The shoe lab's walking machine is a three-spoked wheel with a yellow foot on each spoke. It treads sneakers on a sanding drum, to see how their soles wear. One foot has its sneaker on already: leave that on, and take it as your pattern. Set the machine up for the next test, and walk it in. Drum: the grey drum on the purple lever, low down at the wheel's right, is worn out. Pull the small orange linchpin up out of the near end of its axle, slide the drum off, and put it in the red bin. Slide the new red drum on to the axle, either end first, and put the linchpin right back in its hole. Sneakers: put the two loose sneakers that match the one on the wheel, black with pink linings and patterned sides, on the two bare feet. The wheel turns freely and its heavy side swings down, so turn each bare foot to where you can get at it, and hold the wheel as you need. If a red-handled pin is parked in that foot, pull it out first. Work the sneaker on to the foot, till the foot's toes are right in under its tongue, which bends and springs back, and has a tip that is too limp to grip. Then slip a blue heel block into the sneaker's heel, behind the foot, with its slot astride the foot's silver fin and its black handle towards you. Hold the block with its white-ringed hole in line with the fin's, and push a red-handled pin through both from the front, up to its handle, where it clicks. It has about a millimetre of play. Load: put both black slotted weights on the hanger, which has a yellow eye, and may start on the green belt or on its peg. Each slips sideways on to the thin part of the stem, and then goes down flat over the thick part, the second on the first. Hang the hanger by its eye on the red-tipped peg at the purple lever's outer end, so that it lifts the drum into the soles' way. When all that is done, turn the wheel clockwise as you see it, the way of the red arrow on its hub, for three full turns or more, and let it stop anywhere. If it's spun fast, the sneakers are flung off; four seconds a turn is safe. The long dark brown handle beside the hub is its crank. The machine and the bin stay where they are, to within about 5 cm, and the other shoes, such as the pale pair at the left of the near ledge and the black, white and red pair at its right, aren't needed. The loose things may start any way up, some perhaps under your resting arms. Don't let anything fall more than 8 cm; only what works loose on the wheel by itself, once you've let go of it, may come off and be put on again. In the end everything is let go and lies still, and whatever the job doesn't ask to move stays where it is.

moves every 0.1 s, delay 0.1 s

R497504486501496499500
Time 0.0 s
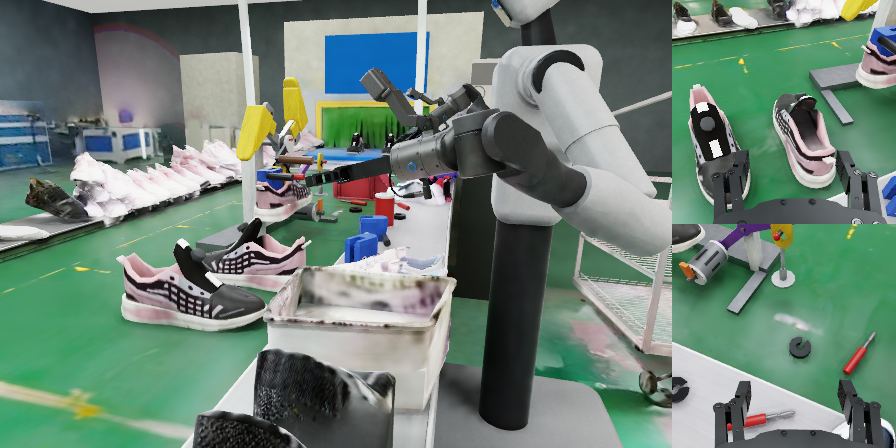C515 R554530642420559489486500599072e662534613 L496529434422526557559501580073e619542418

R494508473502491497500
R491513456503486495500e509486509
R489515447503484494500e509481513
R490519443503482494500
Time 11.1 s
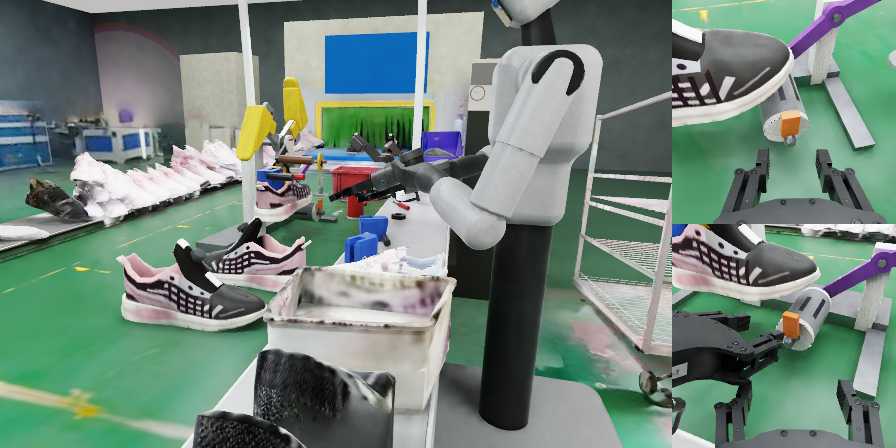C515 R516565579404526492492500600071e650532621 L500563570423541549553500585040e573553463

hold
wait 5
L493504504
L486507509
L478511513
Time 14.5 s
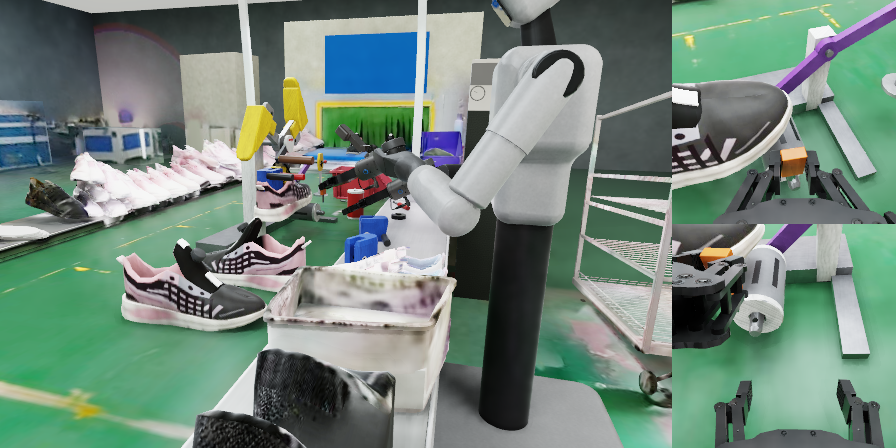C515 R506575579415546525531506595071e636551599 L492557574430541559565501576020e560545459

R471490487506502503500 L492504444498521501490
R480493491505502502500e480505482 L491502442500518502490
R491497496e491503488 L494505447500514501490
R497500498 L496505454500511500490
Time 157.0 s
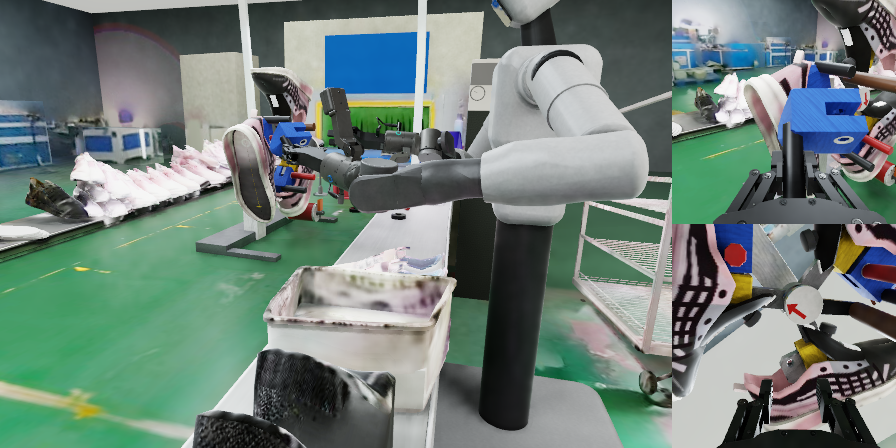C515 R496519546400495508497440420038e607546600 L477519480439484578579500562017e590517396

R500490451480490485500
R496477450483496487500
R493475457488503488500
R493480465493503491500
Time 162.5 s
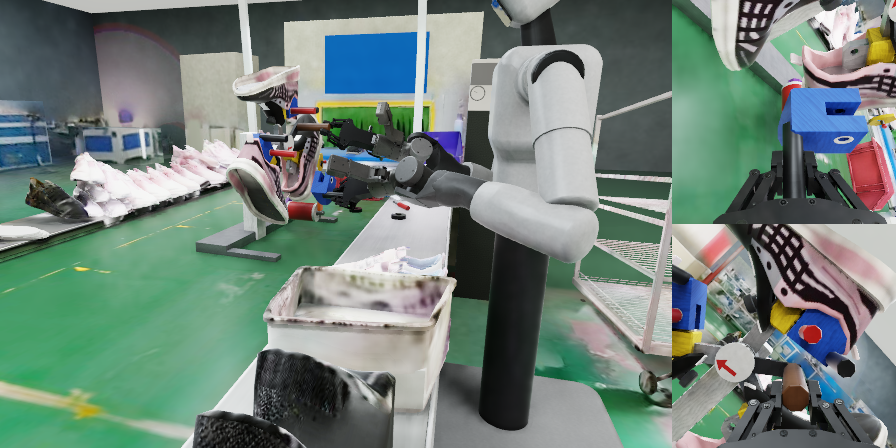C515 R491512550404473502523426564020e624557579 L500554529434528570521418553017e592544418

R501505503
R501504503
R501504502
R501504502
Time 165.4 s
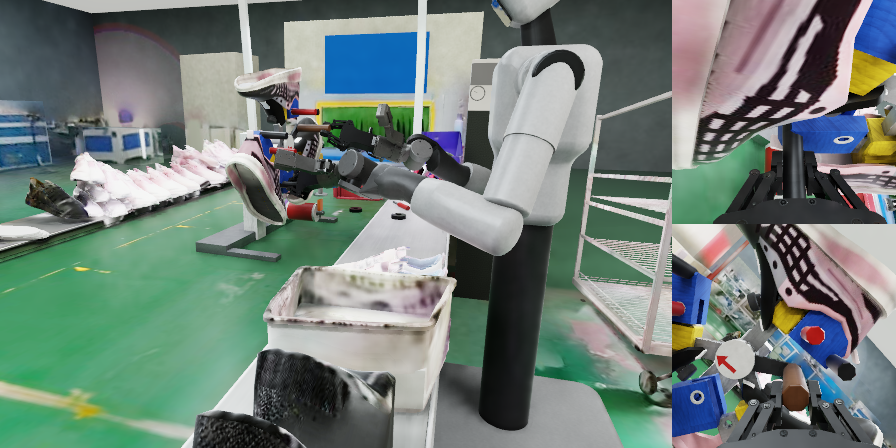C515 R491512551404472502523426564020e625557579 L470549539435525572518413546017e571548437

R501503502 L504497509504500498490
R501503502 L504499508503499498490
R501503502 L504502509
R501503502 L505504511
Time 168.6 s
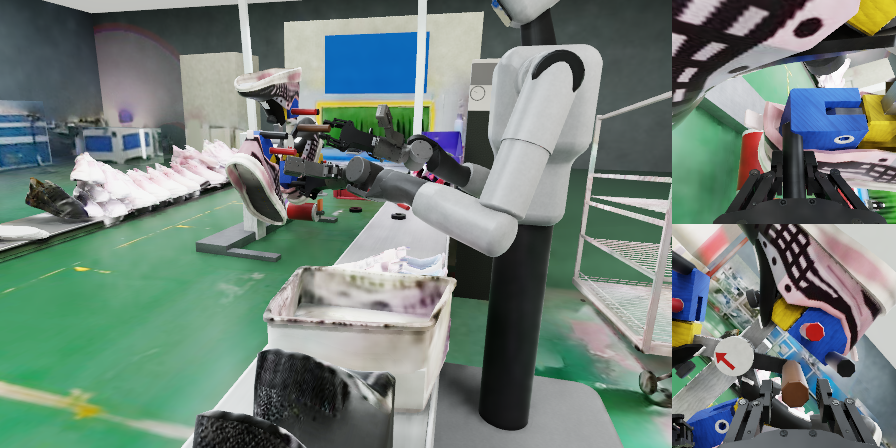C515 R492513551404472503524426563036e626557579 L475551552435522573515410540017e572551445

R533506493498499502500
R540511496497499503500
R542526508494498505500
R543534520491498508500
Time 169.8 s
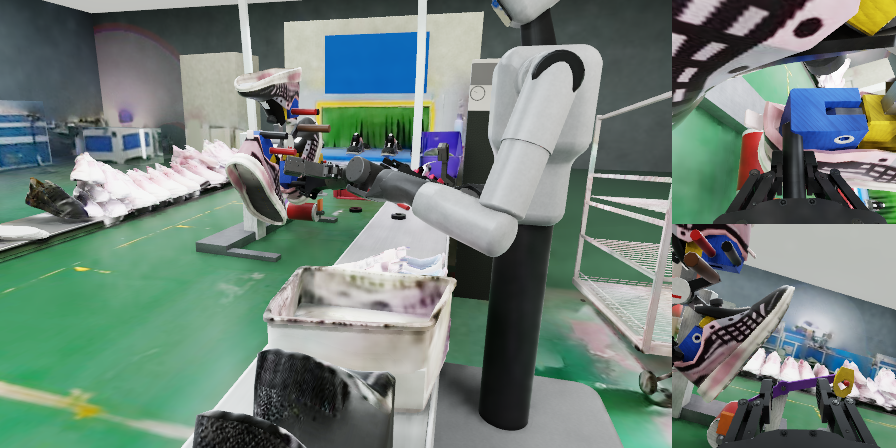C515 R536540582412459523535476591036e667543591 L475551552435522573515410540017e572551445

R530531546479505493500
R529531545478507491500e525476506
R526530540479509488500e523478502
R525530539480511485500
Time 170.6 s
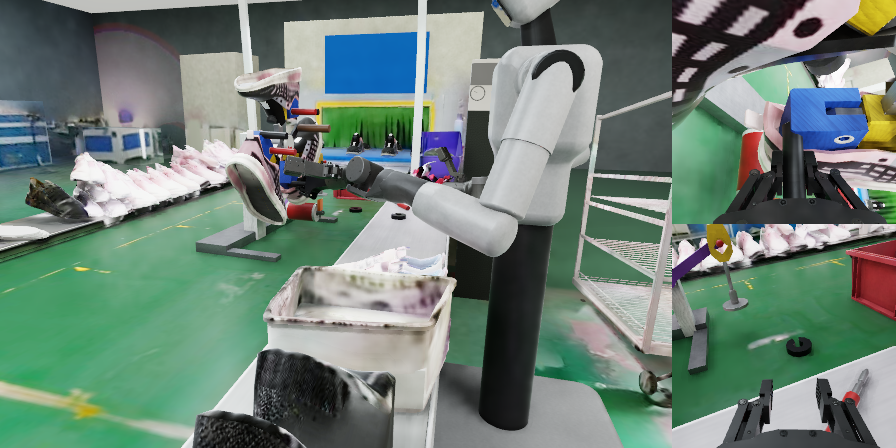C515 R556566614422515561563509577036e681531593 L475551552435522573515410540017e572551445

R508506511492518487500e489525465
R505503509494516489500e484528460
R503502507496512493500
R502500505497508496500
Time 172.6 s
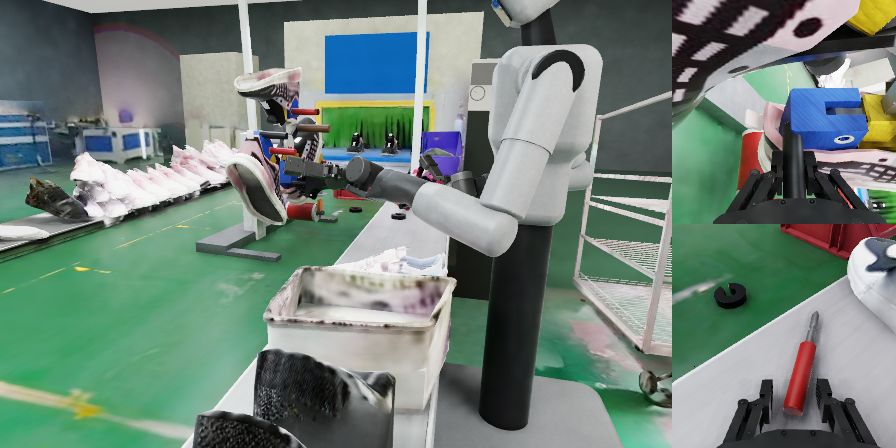C515 R560581620450539577584500555024e674544571 L475551552435522573515410540017e572551445

R499500500500500501476
R499499500500500501484
R499499500500500500484
R499499500500500500484
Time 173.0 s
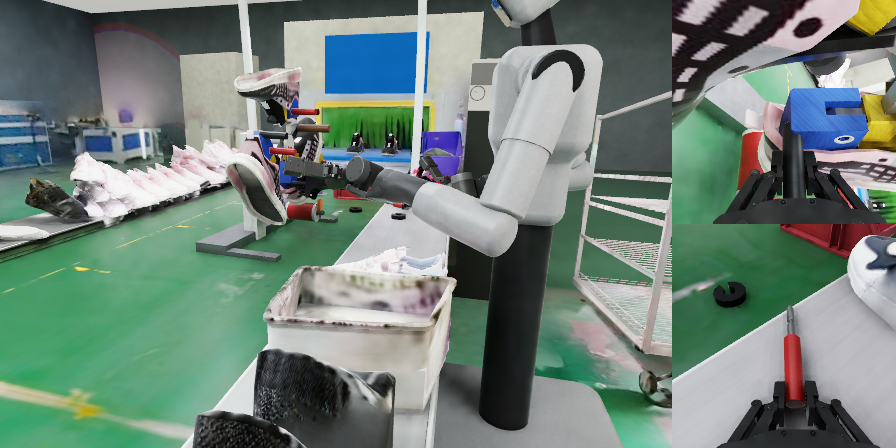C515 R560581620449539577584500555016e674544571 L475551552435522573515410540017e572551445

hold
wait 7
R500489500
R500478500
R492472496502499506490
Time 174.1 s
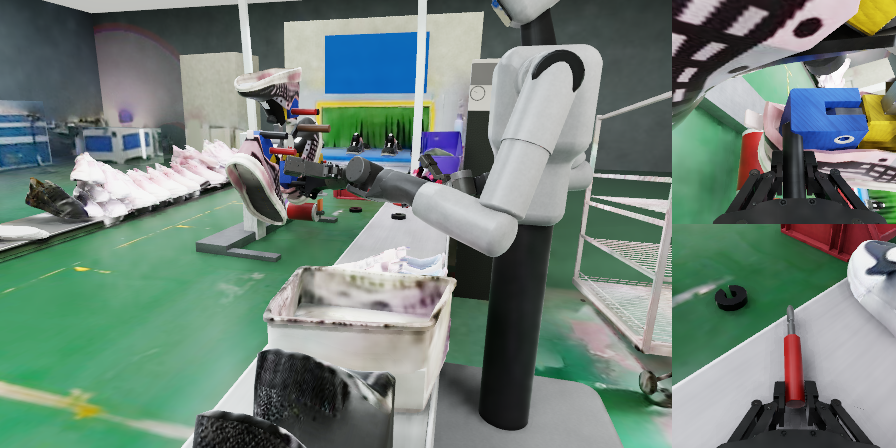C515 R559578620449539577584500555016e673544571 L475551552435522573515410540017e572551445

R484471492504498511490
R473478483506496519490e493505495
R466482478507494525490e487509495
R471491474502491525490
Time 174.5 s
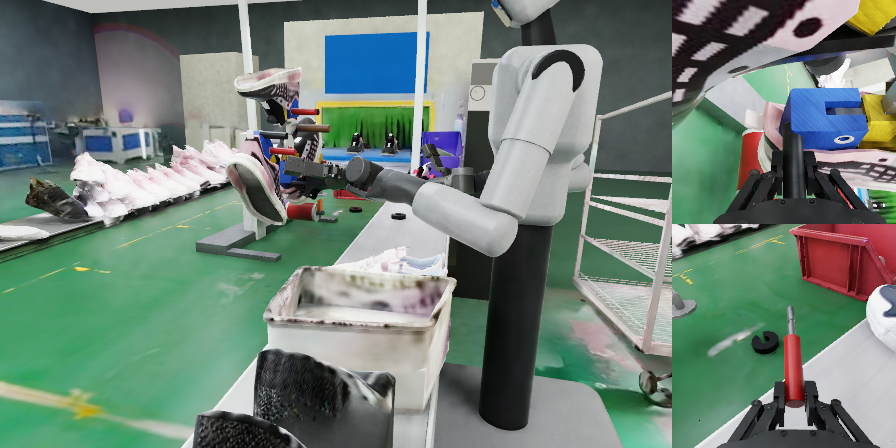C515 R549565615438516577578518559016e671545571 L475551552435522573515410540017e572551445

R476488474500489525490
R481488472497486523490
R481488470495484522490
R481488468493482519490
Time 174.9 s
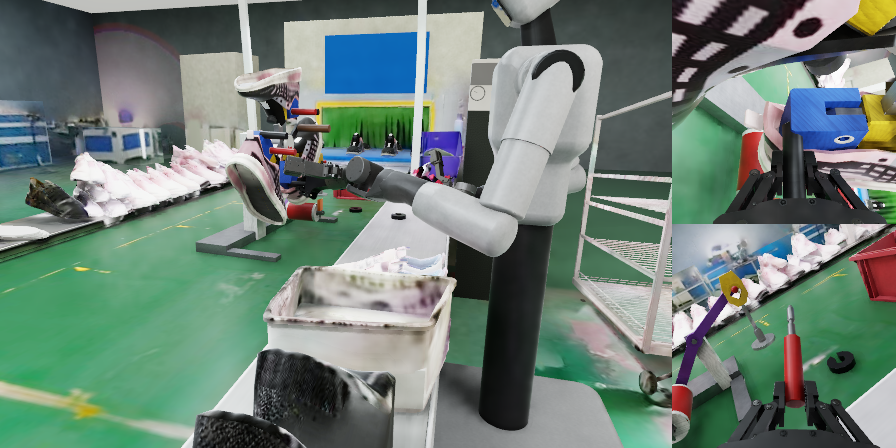C515 R541560605424496565557544569016e669546574 L475551552435522573515410540017e572551445

R480489465491480516490
R479488461488478511490e496498524
R477489457487477507490e495498523
R475487454485477503490
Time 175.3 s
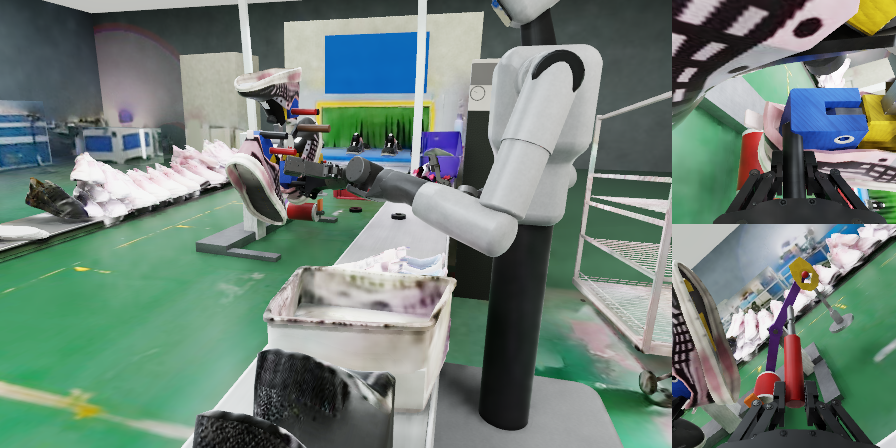C515 R533555590410488542525565572015e667546583 L475551552435522573515410540017e572551445

R472488452484477498490
R471484450486480493490
R470482449487483490490e480513492
R470477448490489490490e471519476
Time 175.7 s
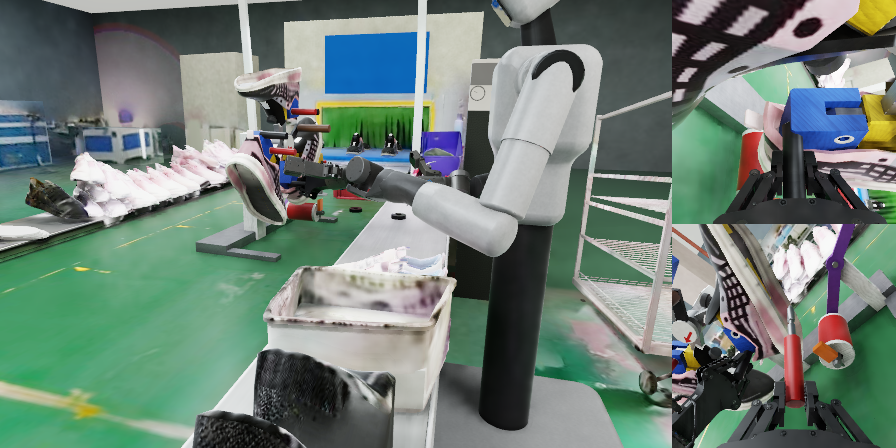C515 R520551566401505510510580559015e658549588 L475551552435522573515410540017e572551445

R470473452493494490490
R470472456495496492490
R470474463497497493490
R472484481499498496490
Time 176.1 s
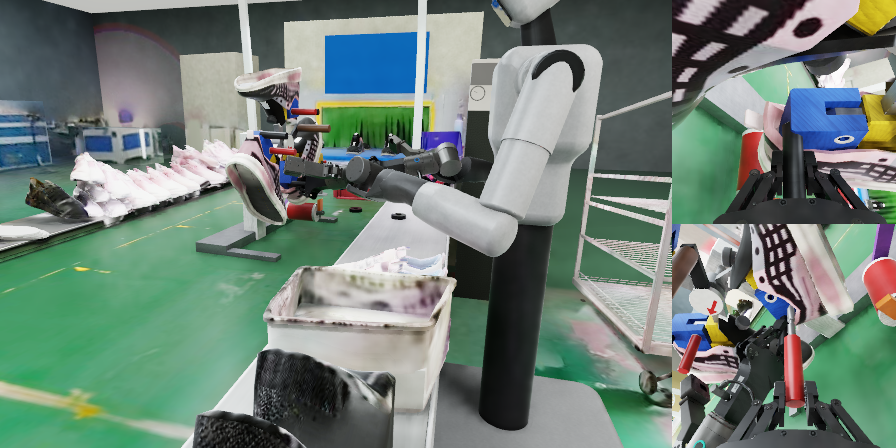C515 R508543549402521503520582554015e644556578 L475551552435522573515410540017e572551445

R474491497
R481500506
R487500506
R494501503
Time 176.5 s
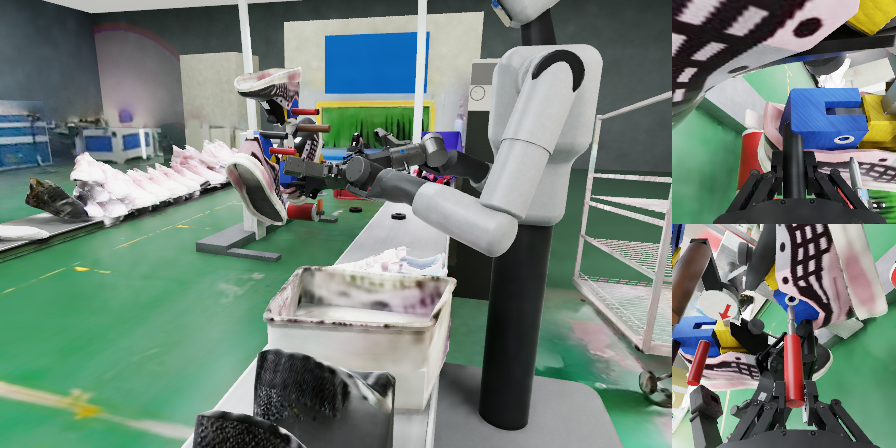C515 R500540548402521502519582554015e634557575 L475551552435522573515410540017e572551445

R498500502e495500507
Re497499507
hold
hold
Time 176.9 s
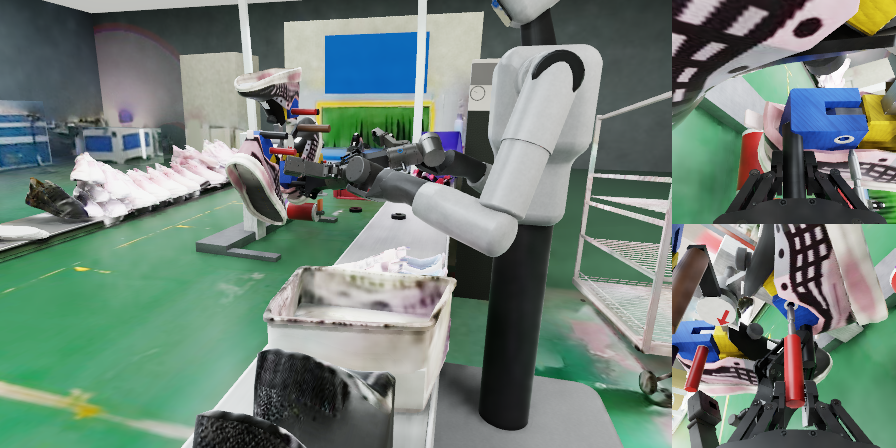C515 R499540549402521503519582554015e632557576 L475551552435522573515410540017e572551445

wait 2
R496501500499500499490 L500500501
R492502501 L500501502500499501490
R489500504
R489500505e487499509
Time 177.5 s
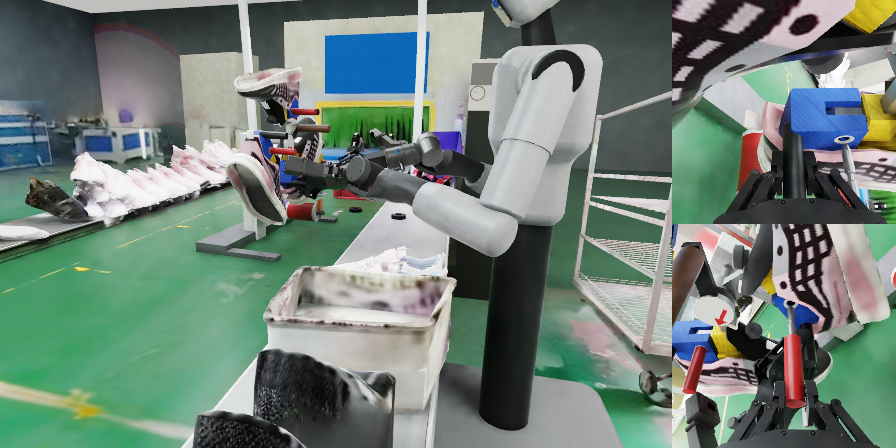C515 R497541549403522502520582553015e631557576 L475551552435521573516410540017e572551445

R488499505e485498511
R488499505
R488499505
R487500506
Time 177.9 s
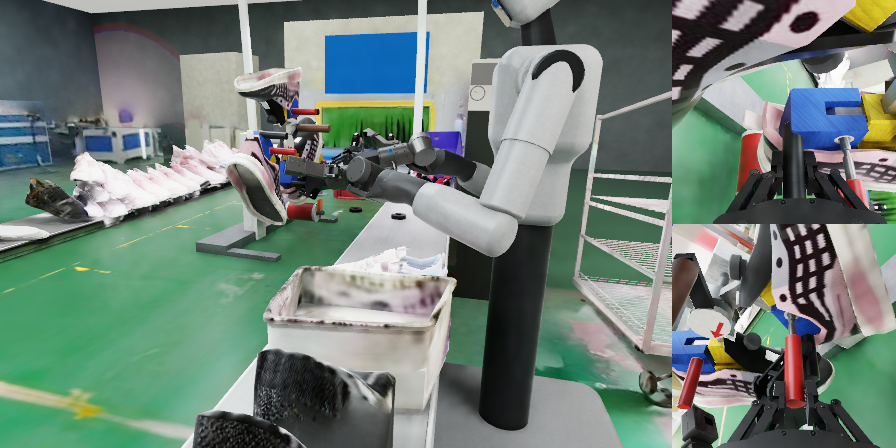C515 R493541550403522502520582553015e626557579 L475551552434521573516410540017e572551446

R486499506
R486499506e485497507
R485499507e485497509
R486500507
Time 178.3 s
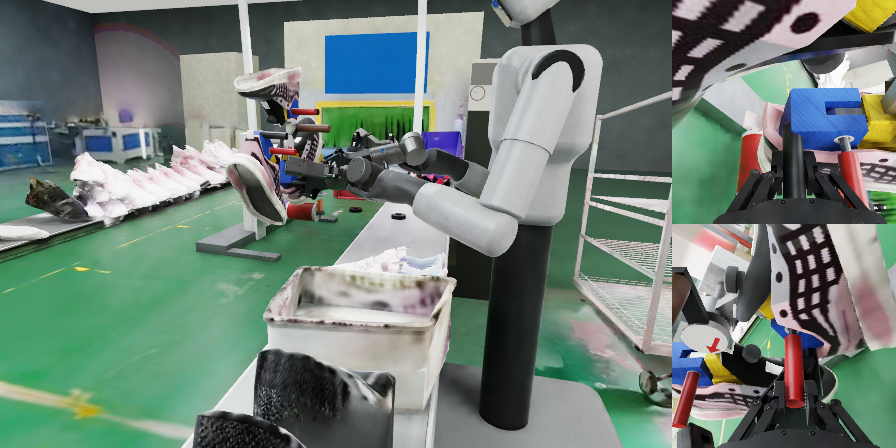C515 R487541552403523502520583553016e621556580 L475551552434521572516410540017e572551446

R492500505
R497499503
R498499502
R498499502
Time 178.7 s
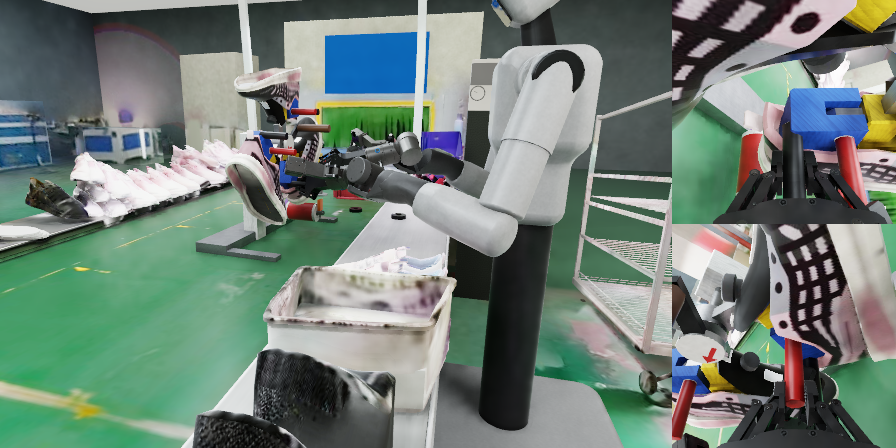C515 R485541553403522502520582553015e619556581 L475551552434521572516410540017e572551446

R498499502
R498499502
R498499502
R498499502
R498499502
R499499502
R499499502
R498499502
R498499502
R499499502500500500514 L501500500500500500514
R499499502500500500511 L501500500500500500511
R499499502500501500509 L500500500500500500509
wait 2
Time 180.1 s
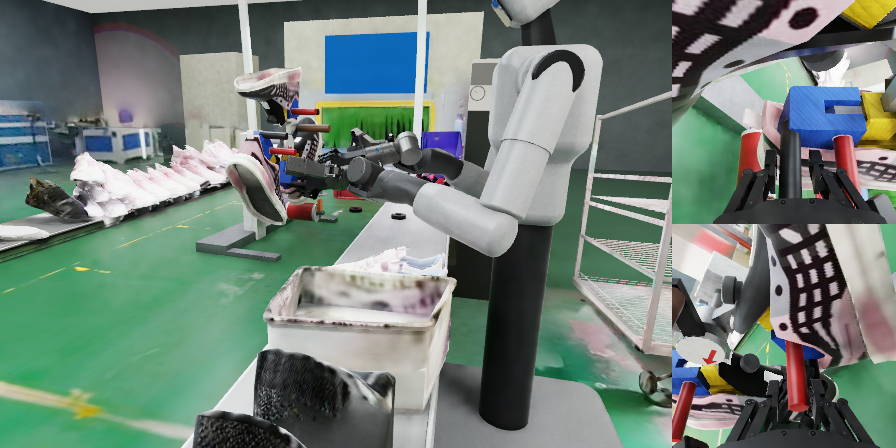C515 R485541553403523502520582553025e619556581 L475551552435521573516410540027e573551445

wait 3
R510498500 L506498492
R520495500 L512496485
R533494499 L518495475
R541492497 L523493470
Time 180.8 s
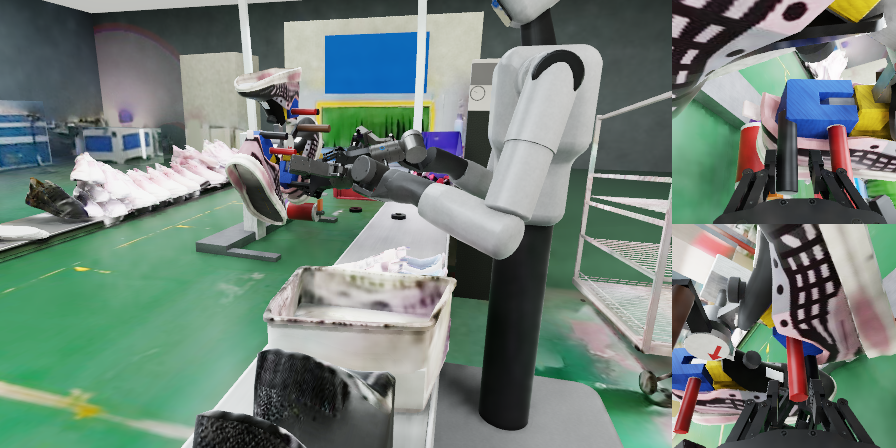C515 R492539554403522503521582553025e624556583 L480549548435521573516410540027e576551440

R539503507507501498510 L522493468497502503500
R534514518515504496510 L518494468494504507500
R534527528521505495518 L512496467490507514500
R535534531524503494513 L508497467487510518500
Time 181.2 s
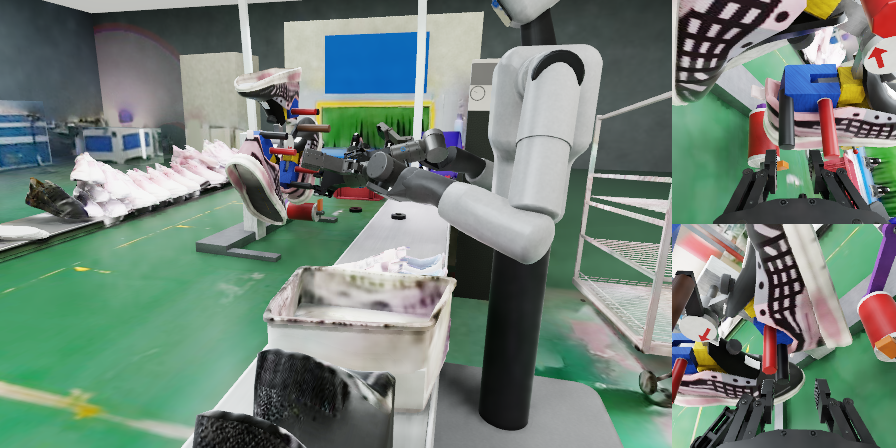C515 R506542562404524513526570567039e637554590 L488546536437519576529415545027e582546425

R538539534524502494520 L506499465486511519500
R540537533522500495513e547477526 L506498465486510520500
R543536532521499494512e547473525 L506499466486510521500
R545534534521500494506 L506498467487510521500
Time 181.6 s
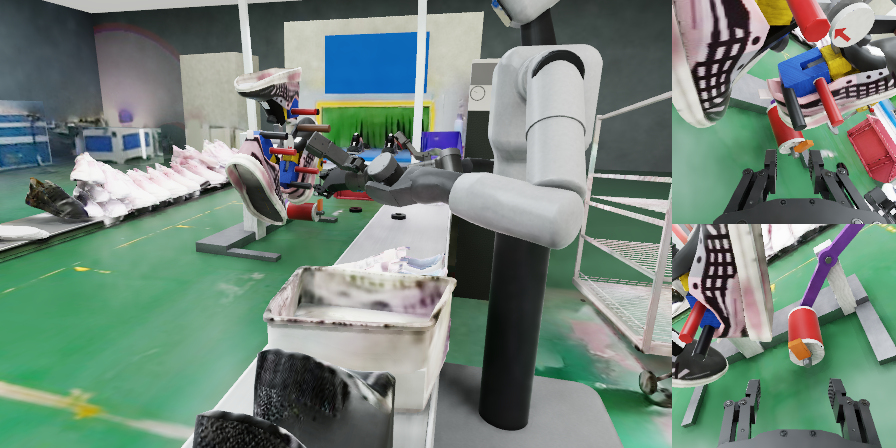C515 R520555574405524522531545584058e651547601 L491544524444517581555435552027e582535411

R549530529521501494500 L505499466487510521500
R552530524520502492500 L505500466487510521500
R549526514516503491500 L505500466488509521500
R545520506513505491500e525486494 L505500466489509522500
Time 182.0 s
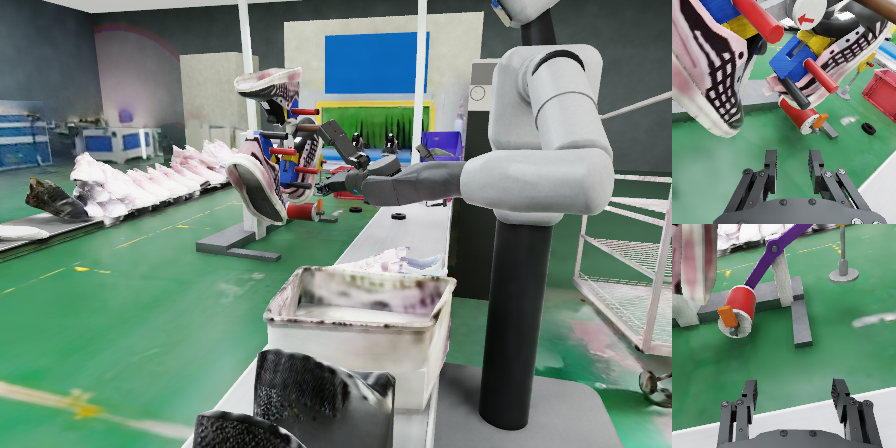C515 R539566587408523532536515592062e665535609 L494542512452515587580466550027e584521399

R533514500509504493500e520493489 L505501470491508519500
R524511500505504494500 L504501473492507516500
R512505500502502497500 L502501481494505512500
R504503498 L500501486496503508500
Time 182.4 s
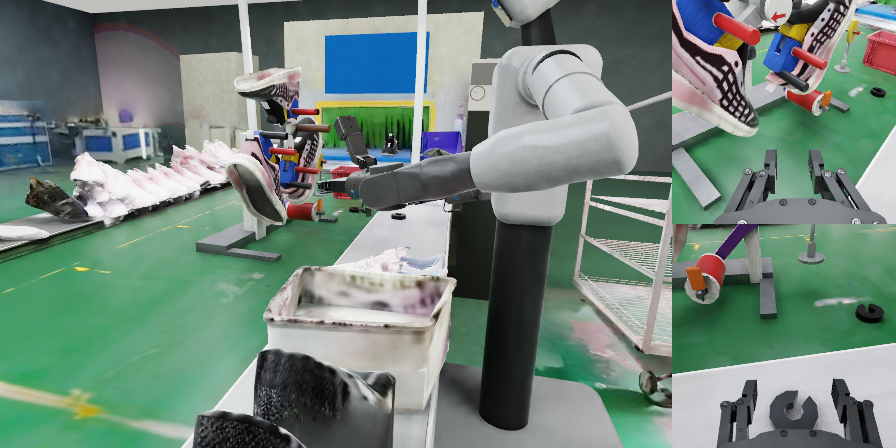C515 R551570589413526541542500591062e671531607 L496542501459513590591495542027e585510394

L501501493498501504500
L500501497
hold
hold
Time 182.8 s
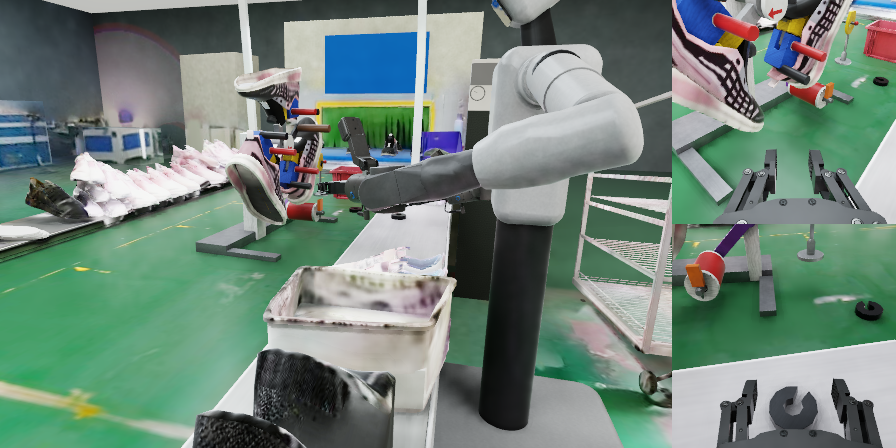C515 R551571588413526541542500591062e672531607 L497542498460514590591500541027e585507393

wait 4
R499503500499500497500
R498506501497500493500
R495507502495500491500
R493508503495500489500
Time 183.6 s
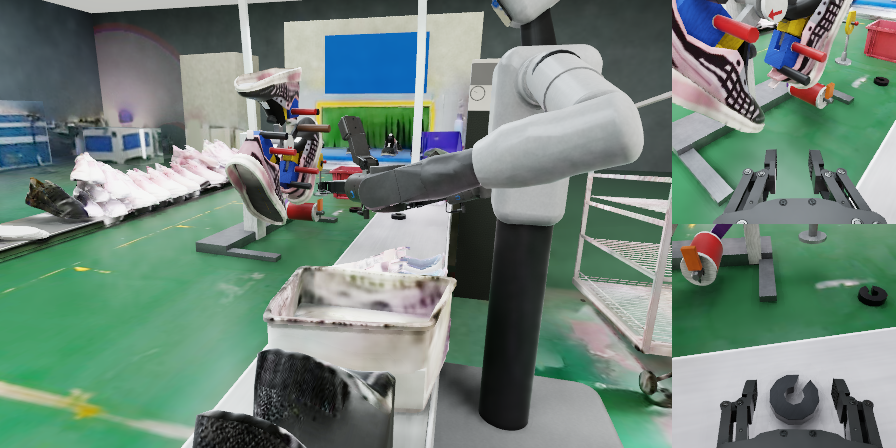C515 R551574588415535539542500591062e671531608 L497542498459514590591501541027e585507393

R494510503496500491500
R494509503497500495500
R496510502e501505493
R497509503e502504492
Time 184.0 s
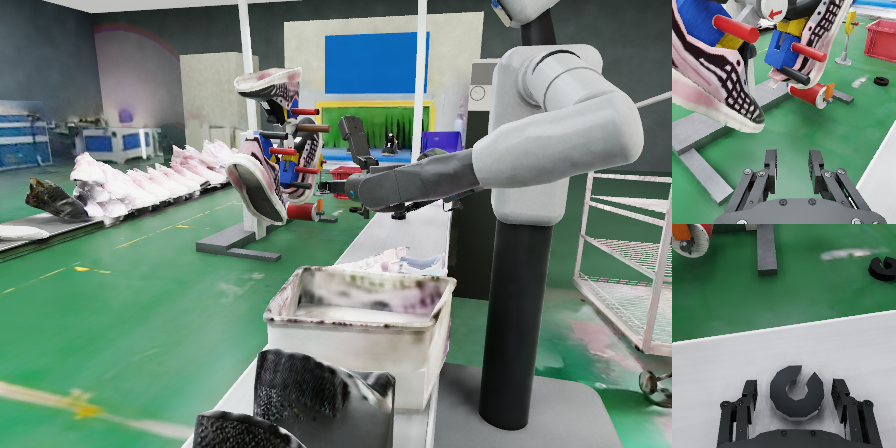C515 R550579588420547536542501591062e670532608 L497542498459514590591501541027e585507393

R500506502500501500460
R500502502500501500460
R500500501500500500460
R500500501501500500460
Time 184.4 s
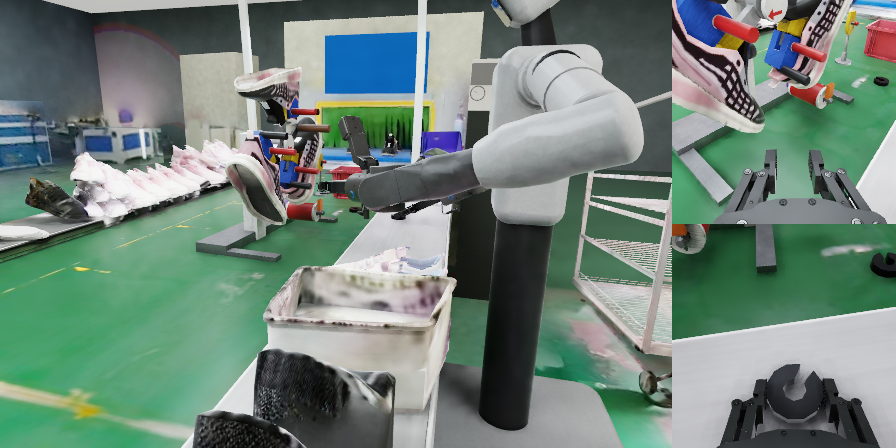C515 R549581588420547536542501591046e670533606 L497542498459514590591501541027e585507393

R500500501501500500460
R500500501500500500460
hold
hold
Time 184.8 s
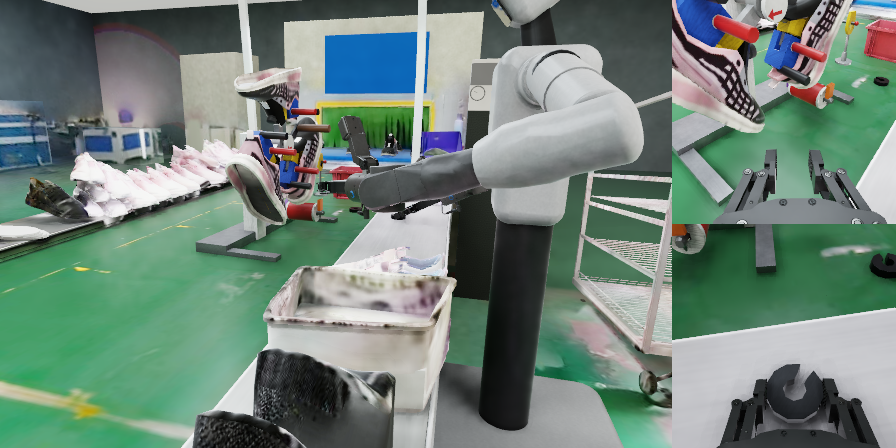C515 R549581589420547536542501591046e670533606 L497542498459514590591501541027e585507393

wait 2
R494492503
R487485506
R471478513501501502490
R459477517502501504490
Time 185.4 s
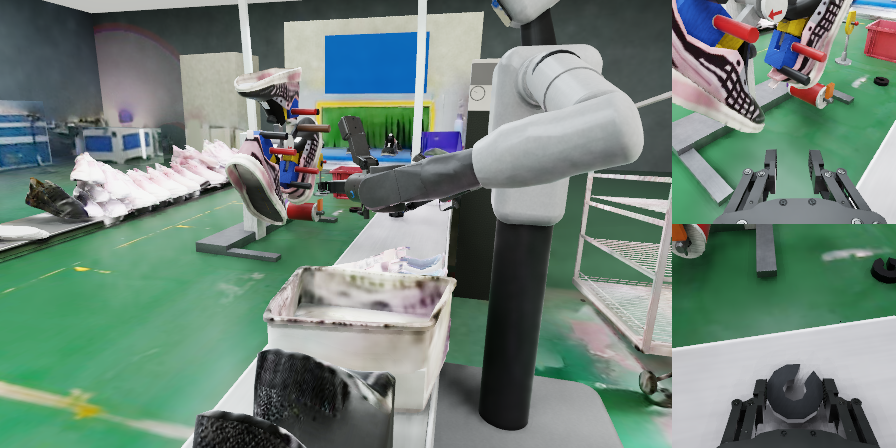C515 R546578590420549536542501591046e668535606 L497542498459514590591501541027e585507393

R449478522502501504490
R445482525
R445476531e458522493
R447473533500501500490e456519495
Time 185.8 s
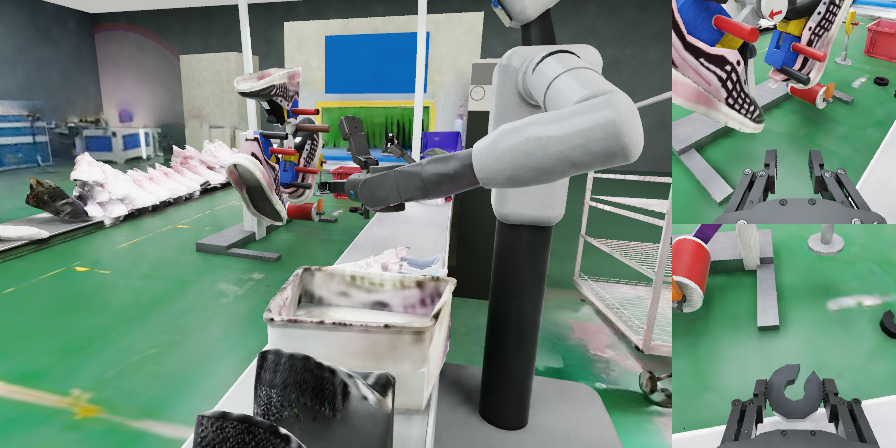C515 R524570599420547536541500591046e652544606 L497542498459514590591501541027e585507393

R448473535
R446473534
R453478529500502501490
R459482524e458503496
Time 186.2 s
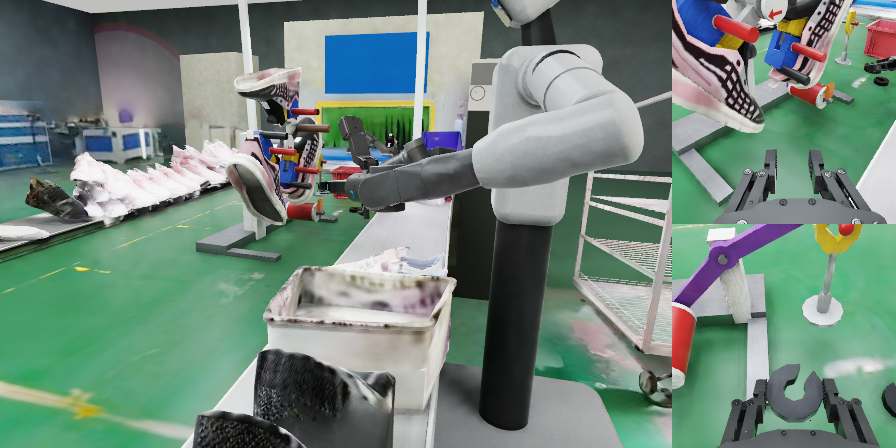C515 R506563610421548537542500591046e636548605 L497542498459514590591501541027e585507393

R470486517e469502496
R480489513499501500490
R490493506
R495495502
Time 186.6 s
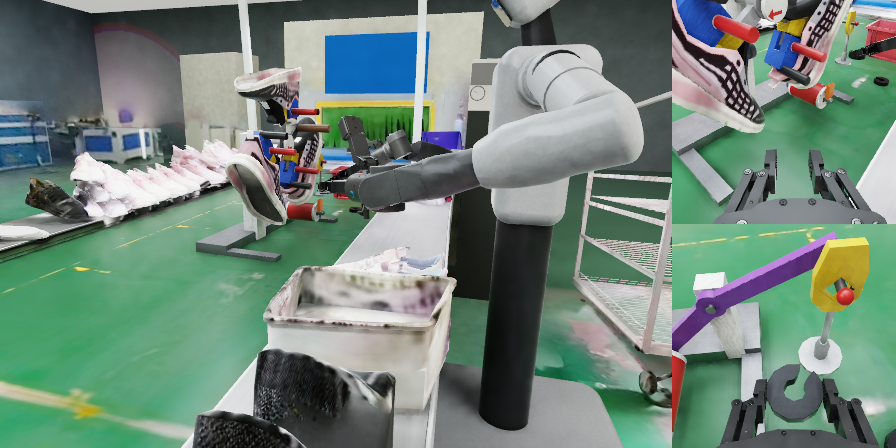C515 R496559616421549537543501590046e625548604 L497542498459514590591501541027e585507393

R498498500
R498498500
R498498500
R498498500
R499497500
R499497500
R499497500
R499498500
R499497500
R499498500
R499498500
R492498511500501501490
R485498521
R485497525501501501490
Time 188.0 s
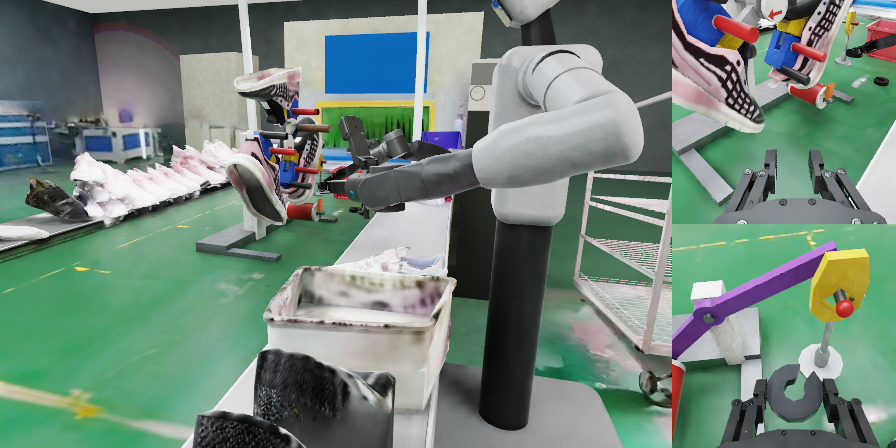C515 R493559618421549537543502590046e623548605 L497542498459514590591501541027e585507393

R487497523
R489499519
R489499518
R491498514
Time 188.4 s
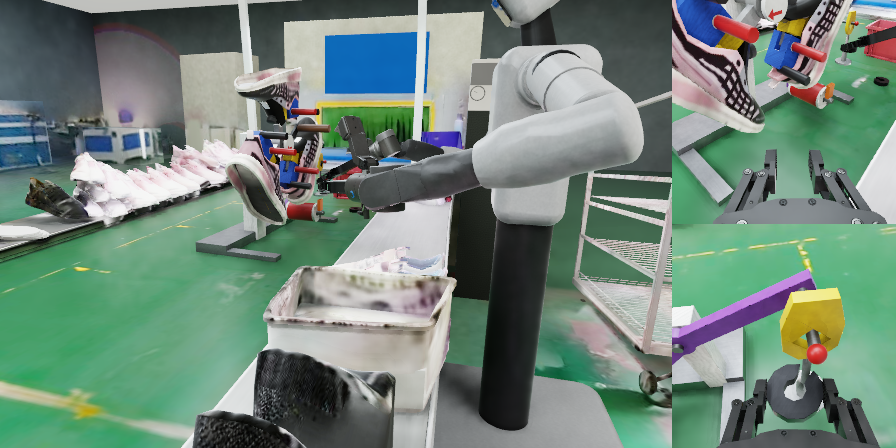C515 R488559626421548537544501590046e619545608 L497542498459514590591501541027e585507393

R493498510
R496506505
R498514502
R500519500
